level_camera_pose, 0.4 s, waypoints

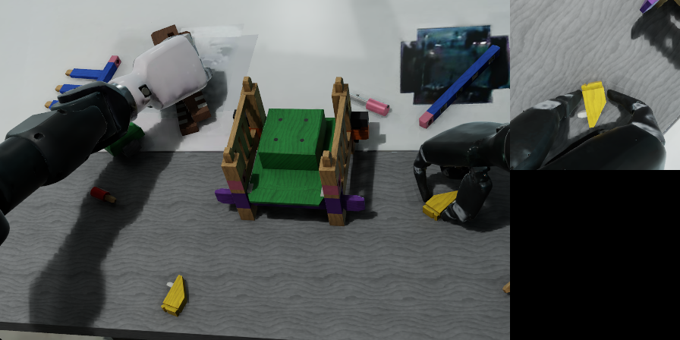R 80 712 482, -24 96 -13, -51 -1 86, 26, tips 2 88 173, 5 138 185, -7 91 119, -28 92 121, -46 95 119. L -249 700 749, -23 71 67, 95 1 32, 47, tips 14 97 165, 16 166 170, 22 103 108, 41 105 108, 58 110 105. Camera 720, -15 77 62, 98 19 0
R520678370476596487449499586026t500500500i500500500m500500500r500500500l500500500 L438675437477571567595501532047t500500500i500500500m500500500r500500500l500500500

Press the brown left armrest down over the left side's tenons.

R520679370477596486448500586000t500502500i500498500 L438675437477571567595501532000t500504499i500493500
